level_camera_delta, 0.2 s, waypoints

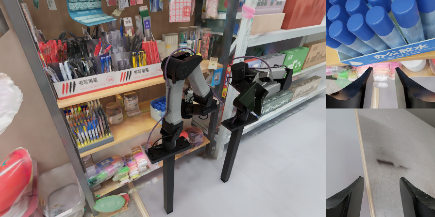R 375 389 608, 22 8 -97, -78 -58 -22, 47. L 64 548 818, -63 36 69, 77 40 49, 28. Camera 604, -1 53 85, 100 1 0

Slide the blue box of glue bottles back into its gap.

R500500500500500500501 L501529502516485472499
